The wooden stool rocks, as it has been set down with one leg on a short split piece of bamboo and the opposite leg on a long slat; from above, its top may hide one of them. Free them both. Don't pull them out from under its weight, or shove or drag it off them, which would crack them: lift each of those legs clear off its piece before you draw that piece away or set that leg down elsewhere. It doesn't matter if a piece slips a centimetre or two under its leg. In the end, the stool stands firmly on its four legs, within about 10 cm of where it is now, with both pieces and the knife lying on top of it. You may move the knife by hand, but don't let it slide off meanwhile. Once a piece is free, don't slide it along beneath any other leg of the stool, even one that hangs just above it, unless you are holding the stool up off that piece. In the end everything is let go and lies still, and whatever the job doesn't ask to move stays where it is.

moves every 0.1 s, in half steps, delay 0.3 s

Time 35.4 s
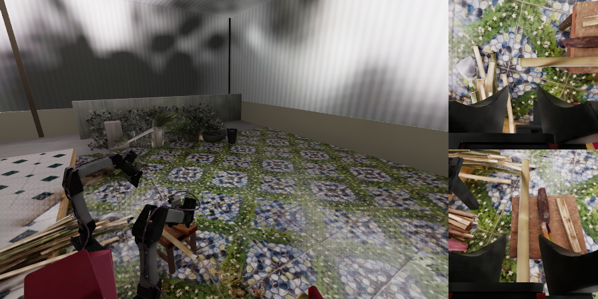C519 R422692501427529561565502576053 L354671562530584545573510432045

hold
hold
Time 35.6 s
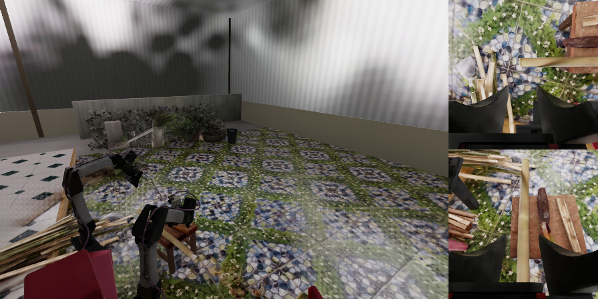C519 R422692501427529561565502576053 L354671562530584545573510432045

hold
hold
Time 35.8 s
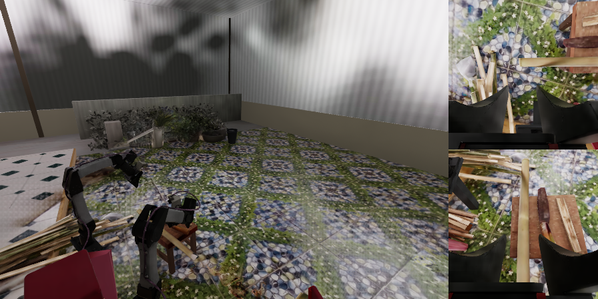C519 R422692501427529561565502576053 L354671562530584545573510432045

hold
hold
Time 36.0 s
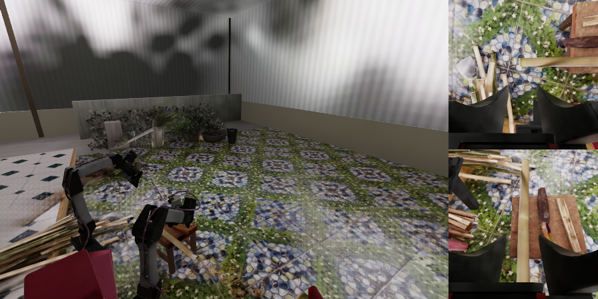C519 R422692501427529561565502576053 L354671562530584545573510432045

done
